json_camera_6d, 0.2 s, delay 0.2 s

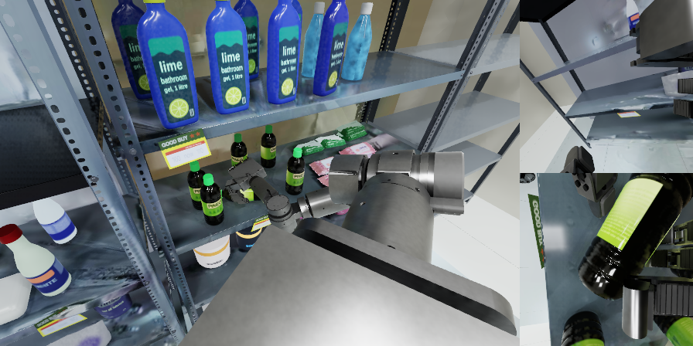R -52 71 922, 11 74 66, -2 67 -74, 59, tips -58 -58 142, -78 -131 143, -47 -137 137, -6 -90 63. L -585 657 303, -88 27 39, 21 -51 84, 129, tips -62 47 147, -95 192 126, -74 219 119, -11 105 32. Base. Head -59 38. Camera 655, 0 -79 -61
{"right": {"position": [-0.052, 0.071, 0.922], "rotation": [0.994, -0.065, -0.091, -0.025, 0.669, -0.743], "gripper": 0.059, "thumb": [-0.058, -0.058, 0.142], "index": [-0.078, -0.131, 0.143], "middle": [-0.047, -0.137, 0.137], "ring": [-0.006, -0.090, 0.063]}, "left": {"position": [-0.585, 0.657, 0.303], "rotation": [-0.421, -0.819, -0.390, 0.213, -0.507, 0.835], "gripper": 0.129, "thumb": [-0.062, 0.047, 0.147], "index": [-0.095, 0.192, 0.126], "middle": [-0.074, 0.219, 0.119], "ring": [-0.011, 0.105, 0.032]}, "base": [0.000, 0.000, 0.000], "head": [-1.031, 0.659]}

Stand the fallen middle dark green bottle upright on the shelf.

{"right": {"position": [-0.052, 0.072, 0.922], "rotation": [0.994, -0.065, -0.092, -0.025, 0.669, -0.743], "gripper": 0.008, "thumb": [-0.058, -0.057, 0.142], "index": [-0.078, -0.131, 0.143], "middle": [-0.047, -0.137, 0.137], "ring": [-0.006, -0.089, 0.062]}, "left": {"position": [-0.585, 0.657, 0.302], "rotation": [-0.420, -0.819, -0.390, 0.213, -0.507, 0.835], "gripper": 0.129, "thumb": [-0.062, 0.047, 0.147], "index": [-0.095, 0.192, 0.126], "middle": [-0.074, 0.219, 0.119], "ring": [-0.011, 0.105, 0.032]}, "base": [0.000, 0.000, 0.000], "head": [-1.030, 0.659]}
